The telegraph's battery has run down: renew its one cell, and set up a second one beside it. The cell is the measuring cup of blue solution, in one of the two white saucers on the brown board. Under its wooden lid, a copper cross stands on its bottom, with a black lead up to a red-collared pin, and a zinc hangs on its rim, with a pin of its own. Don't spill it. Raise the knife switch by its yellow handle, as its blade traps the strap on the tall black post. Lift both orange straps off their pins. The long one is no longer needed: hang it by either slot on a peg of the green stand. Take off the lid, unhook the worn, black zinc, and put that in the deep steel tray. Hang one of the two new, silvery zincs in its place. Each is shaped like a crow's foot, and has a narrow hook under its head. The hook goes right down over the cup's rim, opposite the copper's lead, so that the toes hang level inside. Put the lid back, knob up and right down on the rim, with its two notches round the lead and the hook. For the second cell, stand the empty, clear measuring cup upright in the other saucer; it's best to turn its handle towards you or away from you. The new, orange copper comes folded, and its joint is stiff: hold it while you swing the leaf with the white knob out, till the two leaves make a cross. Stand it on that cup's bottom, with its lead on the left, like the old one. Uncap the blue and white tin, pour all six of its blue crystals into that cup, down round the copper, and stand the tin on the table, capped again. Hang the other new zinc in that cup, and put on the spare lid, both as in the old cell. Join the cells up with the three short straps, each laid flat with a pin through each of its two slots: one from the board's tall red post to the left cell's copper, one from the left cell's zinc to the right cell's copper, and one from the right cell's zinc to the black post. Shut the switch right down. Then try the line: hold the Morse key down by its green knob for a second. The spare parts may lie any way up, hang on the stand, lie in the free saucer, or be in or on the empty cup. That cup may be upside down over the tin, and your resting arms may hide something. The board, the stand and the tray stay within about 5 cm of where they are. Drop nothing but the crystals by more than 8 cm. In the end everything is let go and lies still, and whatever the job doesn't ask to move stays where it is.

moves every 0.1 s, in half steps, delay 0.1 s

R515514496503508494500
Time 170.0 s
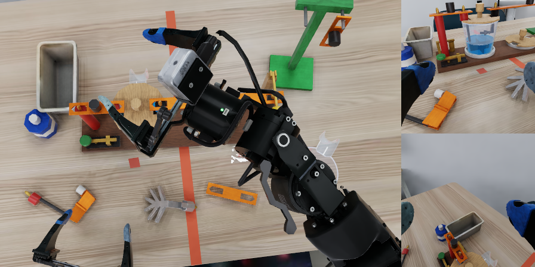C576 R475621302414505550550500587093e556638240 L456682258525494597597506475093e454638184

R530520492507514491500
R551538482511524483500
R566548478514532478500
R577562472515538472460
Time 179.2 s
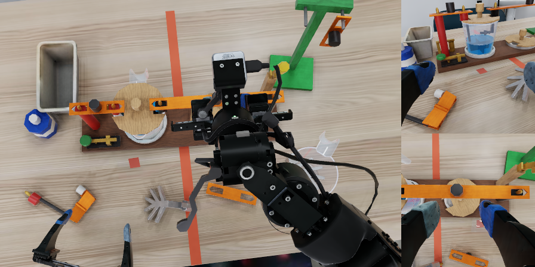C576 R508658303495579561600499509039e552639242 L456682258525494597597506475093e454638184

R500526510
R502512502e486506488
Re487506490
hold
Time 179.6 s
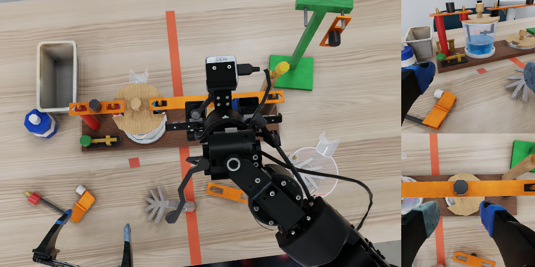C576 R506663304497581559600499506039e548641240 L456682258525494597597506475093e454638184

hold
hold
hold
hold
hold
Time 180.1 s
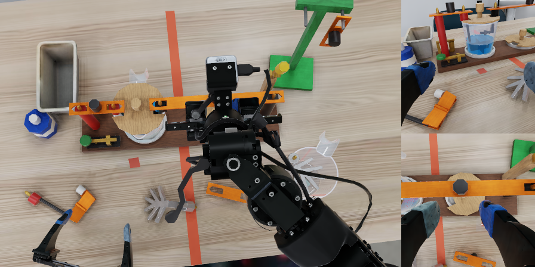C576 R507664304497581559600499506039e547641240 L456682258525494597597506475093e454638184

hold
R500512512498500502500
R501524522
R500532524
R498528524e469506489
R499524518e468506487
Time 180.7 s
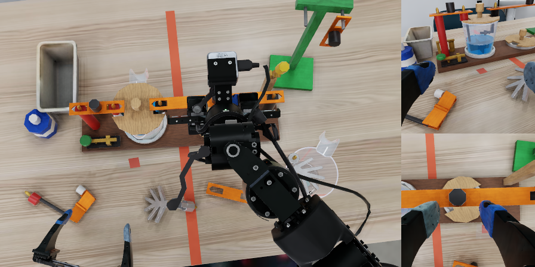C576 R507669309497581559600499506039e545641240 L456682258525494597597506475093e454638184

R496522512
R499514506
R499506504
R497500504500498502461
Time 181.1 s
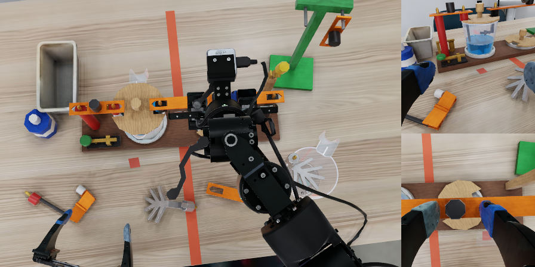C576 R507672310498581558600499506039e542642239 L456682258525494597597506475093e454638184

R498500502500498502461
R500498502502500500475
R500498502500500500483
R498496502500500500483
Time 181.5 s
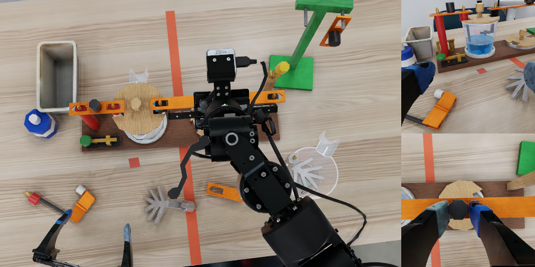C576 R507672310497582558600500506018e542642239 L456682258525494597597506475093e454638184

R500498502500500500483
R498482502
R500466502
R502448502
R503436505506500501490e495496509
R522434489514494498490e517504484
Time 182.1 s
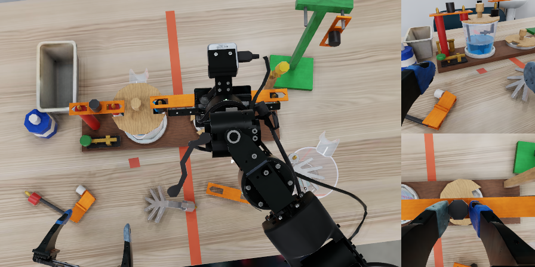C576 R507667310497583556600499506018e543641240 L456682258525494597597506475093e454638184

R539436472521488497490
R570434456530482490490
R587426451537478485490
R596430466538474476490
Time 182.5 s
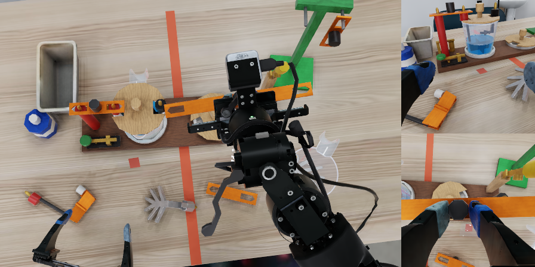C576 R519652302494571570598491518018e555640231 L456682258525494597597506475093e454638184

R600440483540472466490
R601454504539474459490e597446438
R595464511535476455490e583436446
R593470516533478455490
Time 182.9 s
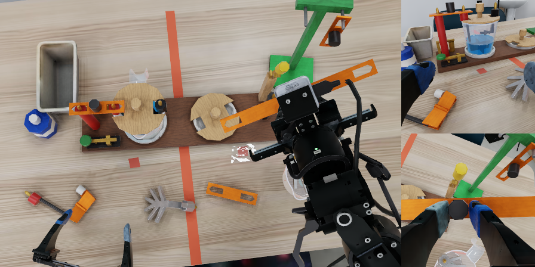C576 R538644301494552585587461530018e575630219 L456682258525494597597506475093e454638184

R590472518531478454490
R582484521529478454490
R574492522530480452490
R549512524529478454490
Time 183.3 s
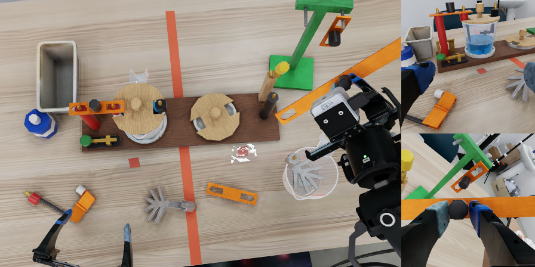C576 R553639305491532594564429531018e585620213 L456682258525494597597506475093e454638184

R528526529529478454490
R495548532525478455490
R470562534525476457490
R447576538527474458490
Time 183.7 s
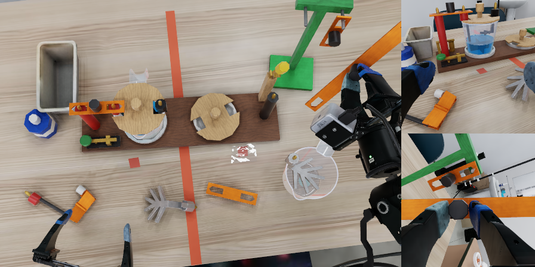C576 R554647312482516597531407521018e584621217 L456682258525494597597506475093e454638184

R437588541525476457490
R438580537522478463490
R446568534521482469490
R463548527516488476490
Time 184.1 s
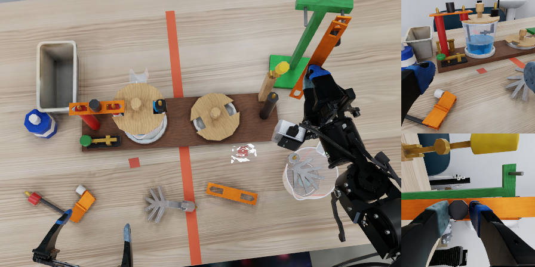C576 R542664318469507595500400507018e575631226 L456682258525494597597506475093e454638184

R475532518510492485490
R488512510505496493490
R497500506
R500494502
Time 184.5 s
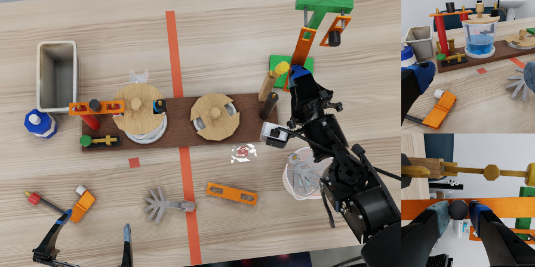C576 R539669321467506594493400504018e570635231 L456682258525494597597506475093e454638184

R497494504
R500494502
R500494502
R500496502
R500496502
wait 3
R500498510504496501490
R499496520506494501490
R502502527
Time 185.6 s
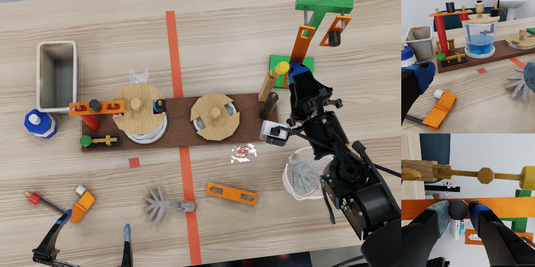C576 R539668322464504593493400501018e569635232 L456682258525494597597506475093e454638184

R502506527
R500506524
R499506518
R498504510
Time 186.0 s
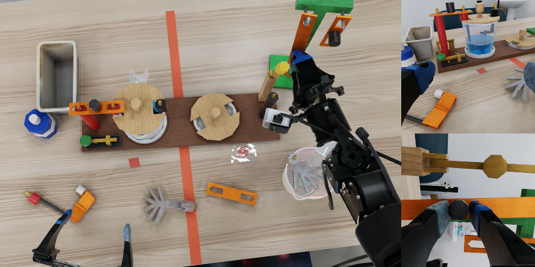C576 R540668328464503593493400500018e566635237 L456682258525494597597506475093e454638184

R497508508e482510501
R497512508e477512505
R501514508
R503512509
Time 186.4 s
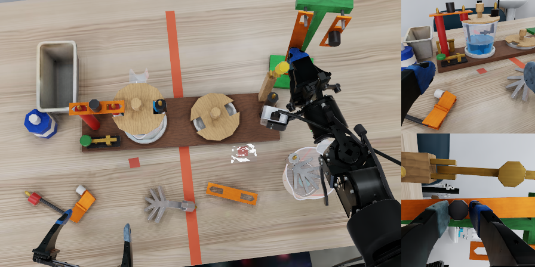C576 R539670329463503593493400500018e563636238 L456682258525494597597506475093e454638184

R501510506
R499504504498500502517
R498502502498500502517
R498502500500500502513
